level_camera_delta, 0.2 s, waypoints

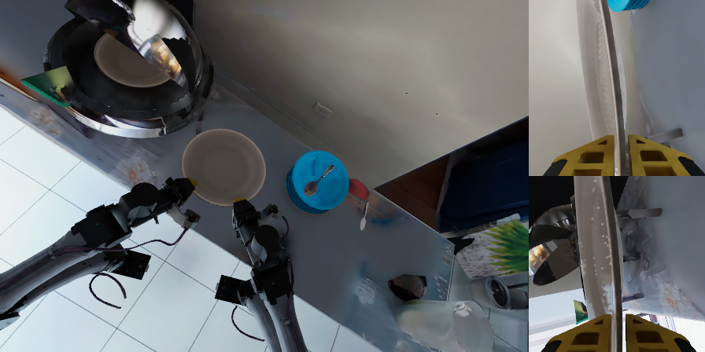R 129 716 209, -33 31 89, 11 95 -29, 4. L 1 712 243, 73 33 60, -26 94 -21, 4. Camera 988, 26 89 37, 96 -28 0

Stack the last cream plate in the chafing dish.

R500500500500500500525 L500497500500500499496
